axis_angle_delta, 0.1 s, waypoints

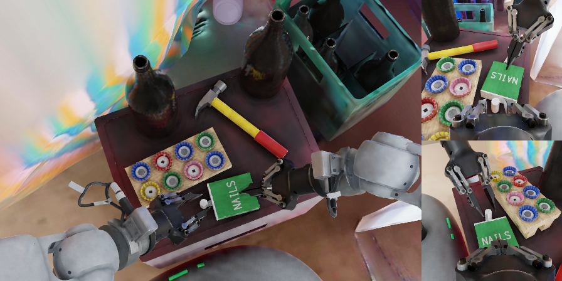R 282 -147 386, 24 67 -70, 94 -33 0, 0. L 292 -67 377, 18 -68 -71, -97 -25 0, 28. Camera 136 -25 1389, 25 -10 -96, -36 -93 0

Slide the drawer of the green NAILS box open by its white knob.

right position: -0.1 -0.3 -0.9; rotation: -0.64 -0.04 -0.76 0.9
left position: -0.1 0.1 -0.5; rotation: 0.53 0.02 0.85 0.4; gripper: 2.7
